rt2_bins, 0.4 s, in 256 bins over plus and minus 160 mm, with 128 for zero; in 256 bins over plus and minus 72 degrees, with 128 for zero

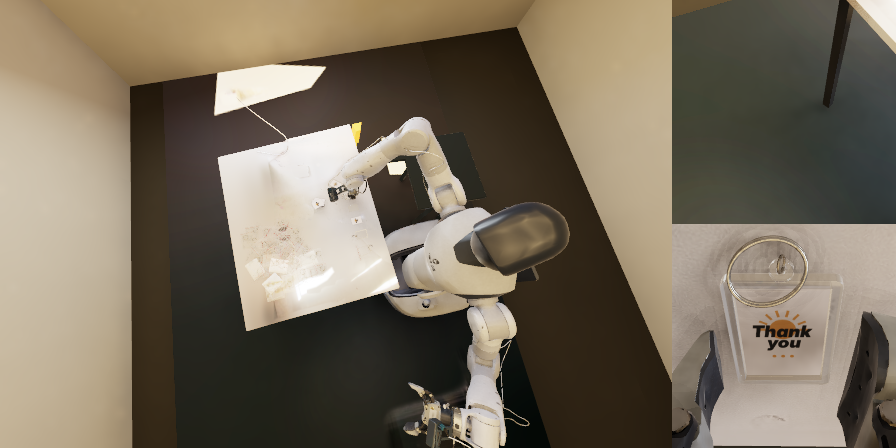R 343 -427 15, 0 0 -100, 7 -100 0, 52. L 351 449 322, 89 -36 -27, -37 -93 1, 126. Camera 505 16 1307, -4 -22 -97, -98 18 0

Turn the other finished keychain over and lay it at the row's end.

0 139 116 155 128 128 113 148 128 128 128 128 128 128 0
